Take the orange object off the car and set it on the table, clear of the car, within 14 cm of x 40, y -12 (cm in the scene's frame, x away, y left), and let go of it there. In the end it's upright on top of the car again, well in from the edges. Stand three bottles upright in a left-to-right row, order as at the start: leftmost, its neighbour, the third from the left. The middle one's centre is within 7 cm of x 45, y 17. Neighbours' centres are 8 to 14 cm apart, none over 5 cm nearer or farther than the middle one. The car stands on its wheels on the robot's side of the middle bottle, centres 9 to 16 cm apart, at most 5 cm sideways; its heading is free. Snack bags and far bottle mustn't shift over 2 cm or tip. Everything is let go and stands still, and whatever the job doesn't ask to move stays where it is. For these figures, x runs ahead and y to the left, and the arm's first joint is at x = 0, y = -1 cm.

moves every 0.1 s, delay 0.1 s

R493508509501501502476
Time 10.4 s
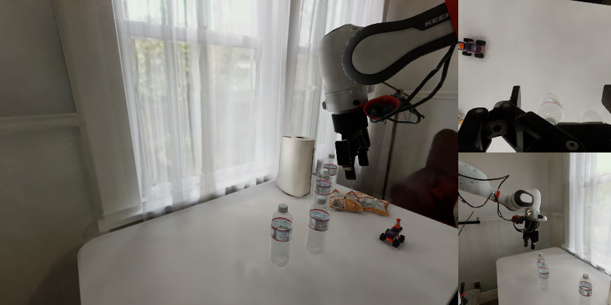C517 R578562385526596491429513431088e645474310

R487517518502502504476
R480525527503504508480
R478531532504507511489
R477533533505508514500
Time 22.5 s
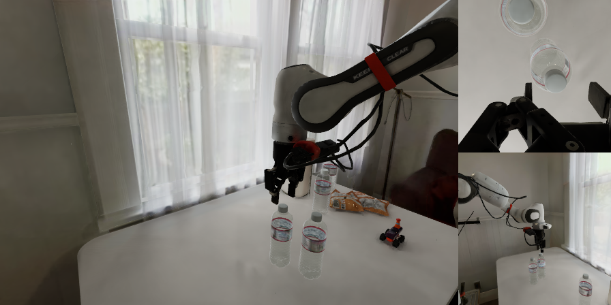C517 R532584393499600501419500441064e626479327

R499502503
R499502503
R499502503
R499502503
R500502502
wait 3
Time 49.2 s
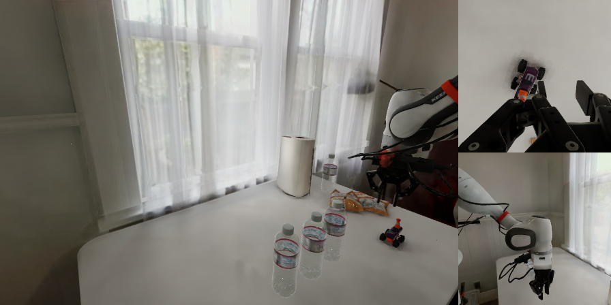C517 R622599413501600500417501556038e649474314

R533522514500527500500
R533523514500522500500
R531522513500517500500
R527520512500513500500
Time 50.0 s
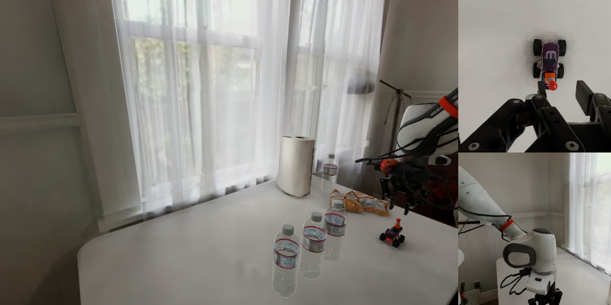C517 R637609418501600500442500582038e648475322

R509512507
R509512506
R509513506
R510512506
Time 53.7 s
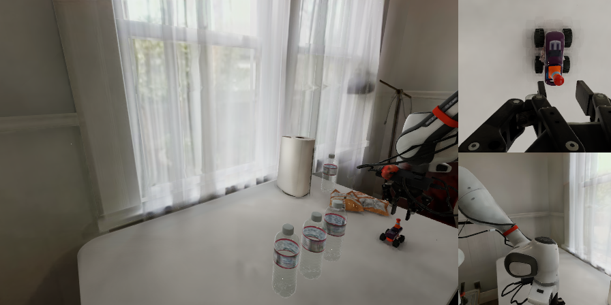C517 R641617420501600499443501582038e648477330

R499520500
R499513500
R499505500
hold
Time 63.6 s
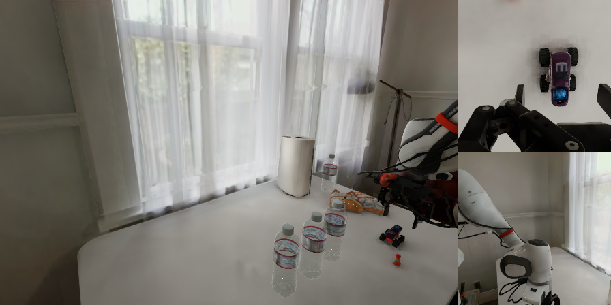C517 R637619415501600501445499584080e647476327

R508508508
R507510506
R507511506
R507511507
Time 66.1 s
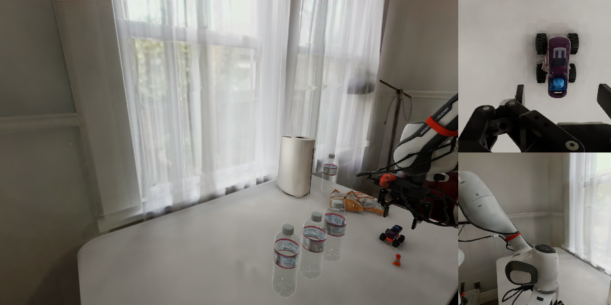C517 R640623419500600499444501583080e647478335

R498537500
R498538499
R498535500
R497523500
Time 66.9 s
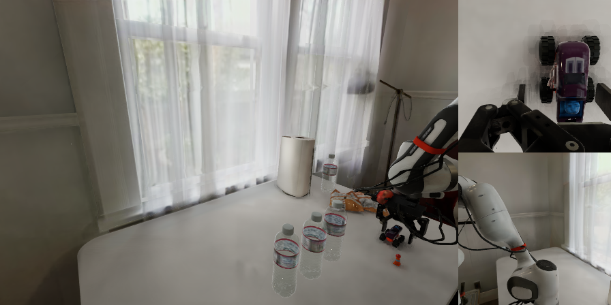C517 R641637419501600499444501583067e644483346

R496499500501500500460
R496499500501500500460
R497499500501500500460
R496499500501500500460
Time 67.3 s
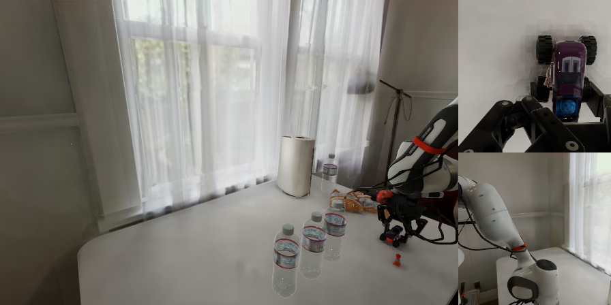C517 R640637419501600499444501583055e644483346

R497499499501500500460
R497499499
R497499499
R497499499
R497499499
R497490499
R497480498
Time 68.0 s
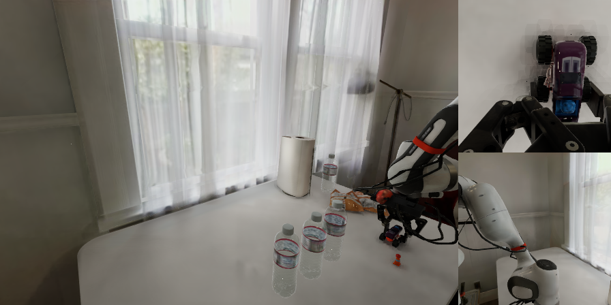C517 R640637420501600499444501583055e644483345

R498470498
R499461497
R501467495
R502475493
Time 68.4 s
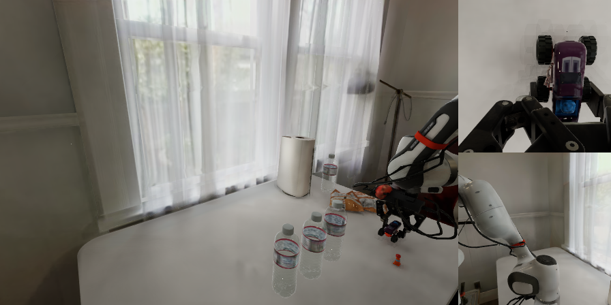C517 R639630421500600501443499582052e645481342

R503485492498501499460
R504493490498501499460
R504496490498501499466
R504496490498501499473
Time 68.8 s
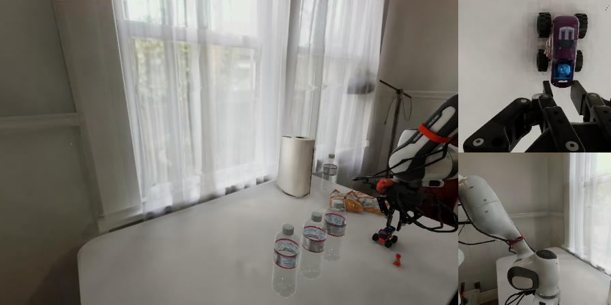C517 R639628422499600501443499582018e645480339

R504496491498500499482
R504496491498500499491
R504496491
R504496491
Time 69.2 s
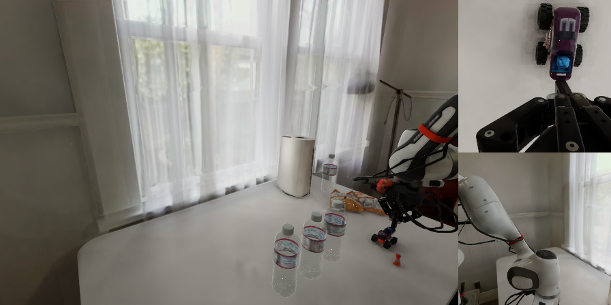C517 R639628422499600501443499582000e645480339

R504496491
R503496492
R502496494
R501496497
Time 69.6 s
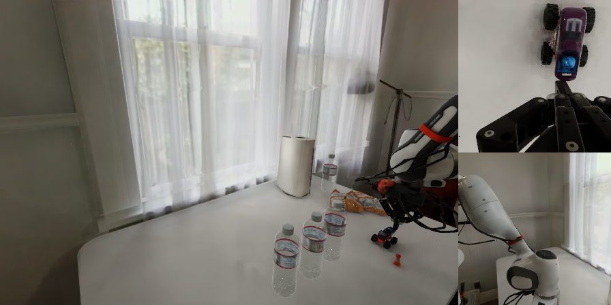C517 R640627420500600499443500582000e646480338

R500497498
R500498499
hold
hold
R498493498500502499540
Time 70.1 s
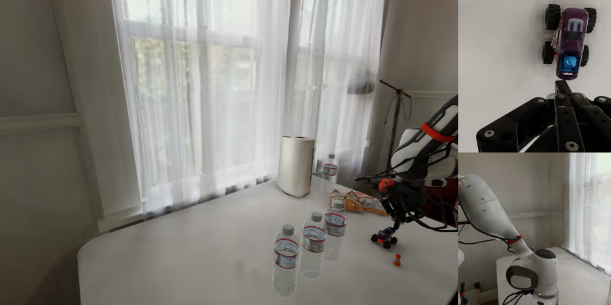C517 R640627420500600499443500582000e646479337

R496486498500504499540
R490486497500505499540
R487488496501505500540
R486493495501504500540
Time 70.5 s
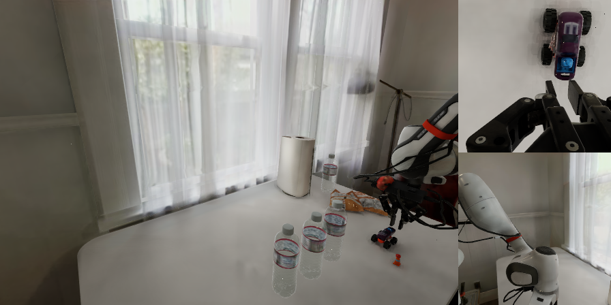C517 R638624419500600499446501584030e646478335

R490497495500503500540
R491499496500503500540
R492500497500503500533
R491500498500502500524
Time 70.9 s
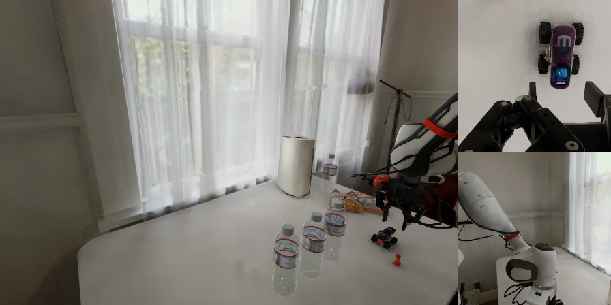C517 R635623418500600500448501585060e646478333

R489500497500502500515
R489500498500502500506
R491499498
R494499499
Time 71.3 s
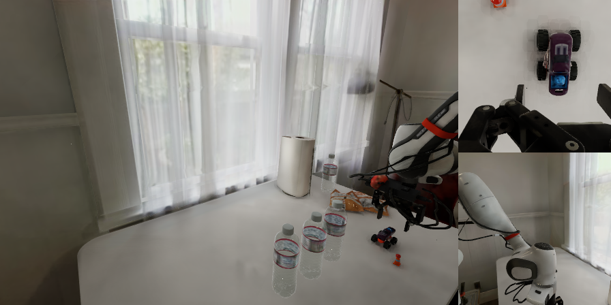C517 R633623417500600499450501586080e645478333

R496499499
R497499500
R498499500
R498500500
R498500500
R498500500
R498500500
R498500500
R498500500
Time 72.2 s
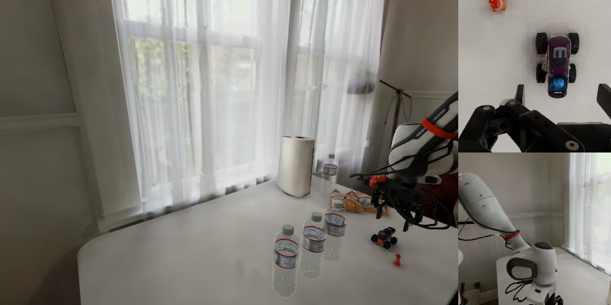C517 R632623417500600499450501587080e645478333

hold
hold
hold
hold
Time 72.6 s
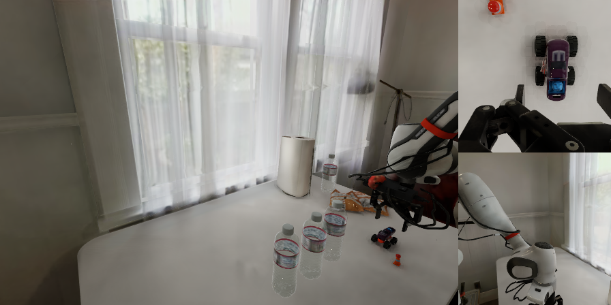C517 R631623417500600499450501587080e645478333

hold
hold
hold
hold
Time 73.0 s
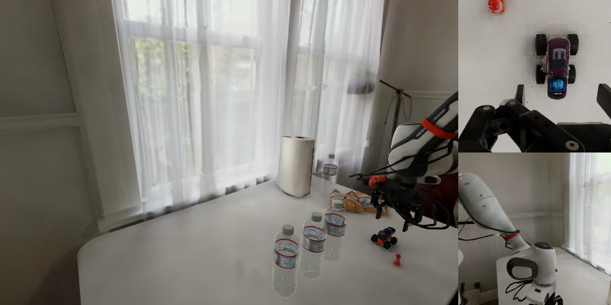C517 R632623417500600499450501587080e645478333

hold
R500509500
R500518500
R500529501
R499538503
R499541504
R499540505
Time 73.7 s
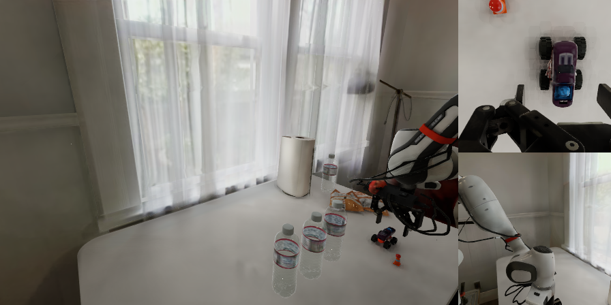C517 R632629415501600499450501587080e644479337

R499530506
R499520507
R498511508
R498507509
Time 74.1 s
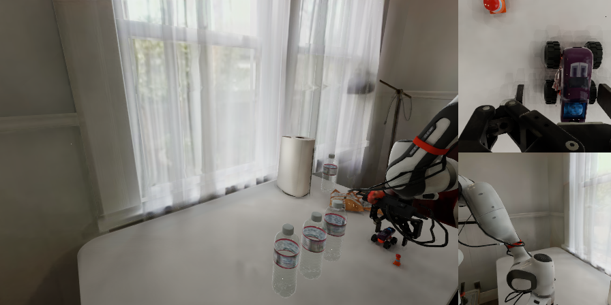C517 R632636415502600498450502586080e642482342

R497506509
R497506509
R497506509501501501460
R498506509501501501460
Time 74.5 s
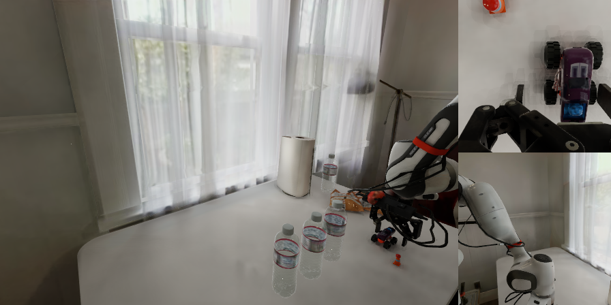C517 R632636415502600499450502586078e642482342

R498506509501501501460
R498506509501501501460
R498506508501501501460
R498506508501501501460
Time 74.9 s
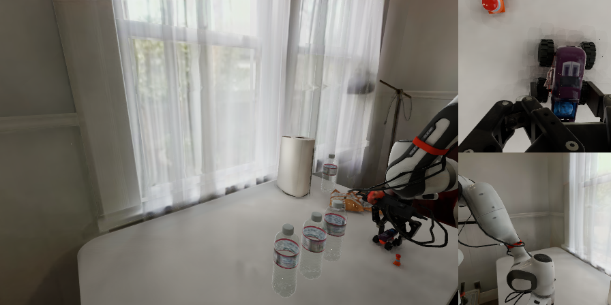C517 R632635415501600499450502586055e642482342

R498506508501501501460
R498506507501501501460
R498506507
R498506506
R498506506
R498506506
R498496506
R498486506
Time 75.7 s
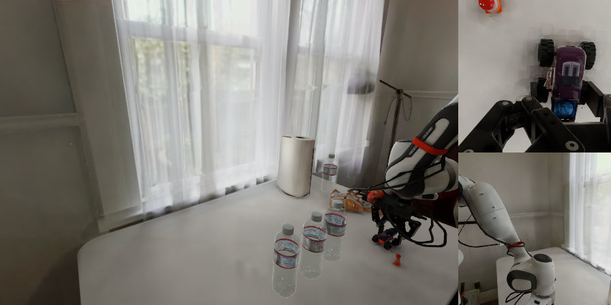C517 R632635415501600499450501587055e642482342

R499476505
R499467503
R500470500
R500477498
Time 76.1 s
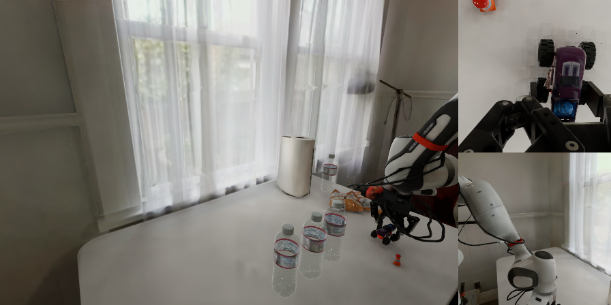C517 R631630418500600501451500587055e643481340

R501486496
R502493495
R502496495
R502496495
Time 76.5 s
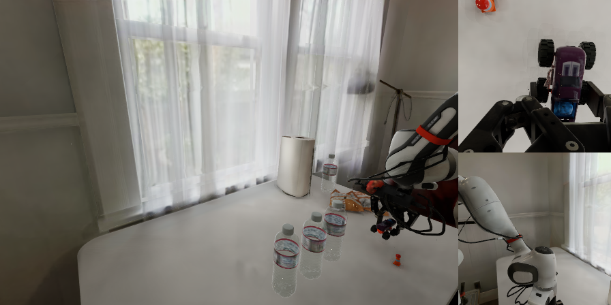C517 R631628418500600501451499587055e644479337

R502496495
R502496495
R502496495
R502496495
R502496496
R501496497
R500497498
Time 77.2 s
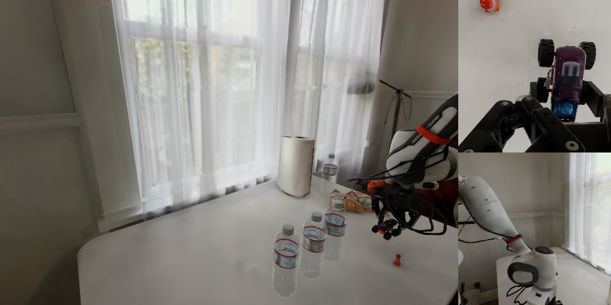C517 R632627417500600500451500587055e644479337

R499498498
R499499498
R500499498
R500499498
R500499498
R500499498
R500499498
R500499498
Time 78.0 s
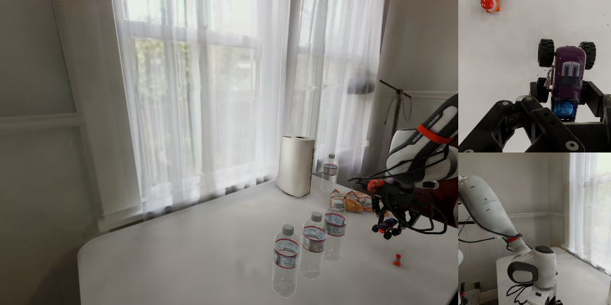C517 R632627417500600500451500587055e644479336

R500499498
hold
hold
hold
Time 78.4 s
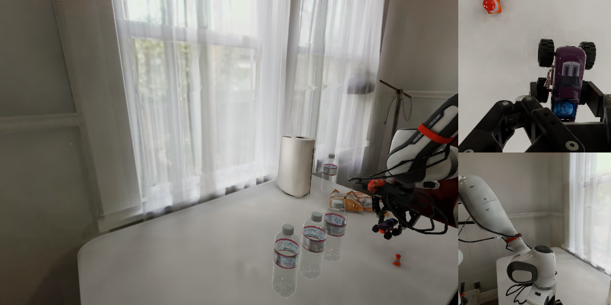C517 R631627417500600500451500587055e644479336

hold
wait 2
R495495492
R491489484
R484488472500499500490
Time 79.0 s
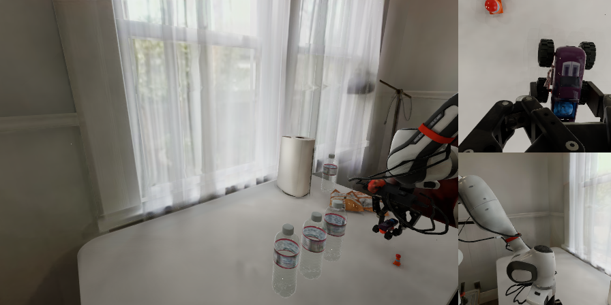C517 R631626416501600500451501587055e644478334

R478487463
R476489459500498500490
R475491456
R475493456501498500490
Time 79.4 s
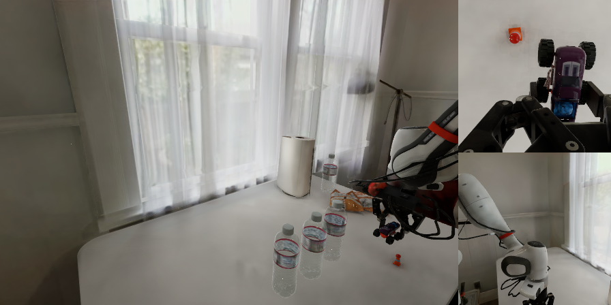C517 R624624405501600499449502586055e645476326

R475494456501498501490
R482495469
R480495471502498501490
R476496472
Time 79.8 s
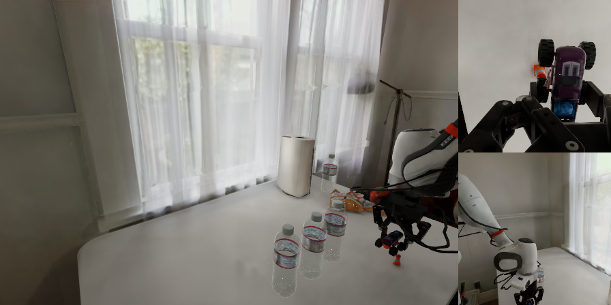C517 R619623393501600498446502584055e646474318

R470496468502498501490
R475497476
R472496476
R469496476502500502490
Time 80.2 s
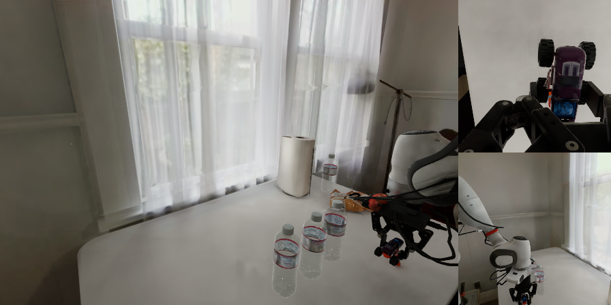C517 R612622384502600498443503582055e647474312

R464496473502499502490
R471497479
R468497480
R465497480501500502490
